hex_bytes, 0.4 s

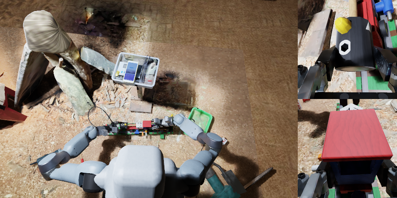R -14 1437 373, -86 51 -2, 0 3 100, 48. L -220 1430 372, 70 62 36, 1 49 -87, 50. Camera 1568, 0 92 40, 100 0 0

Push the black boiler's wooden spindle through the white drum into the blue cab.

800800800800800800F6E8017FE802800800800EB3
